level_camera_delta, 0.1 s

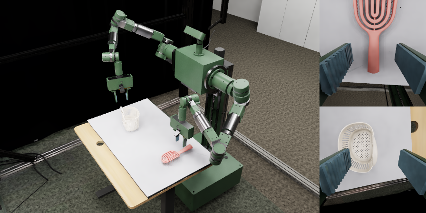R -243 1056 1630, 3 100 -9, -94 0 -34, 65. L 125 1184 1362, 0 100 0, -61 0 79, 55. Camera 1291, 0 56 83, 100 0 0

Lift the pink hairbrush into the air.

R500500500500500500501 L501512502500501500494
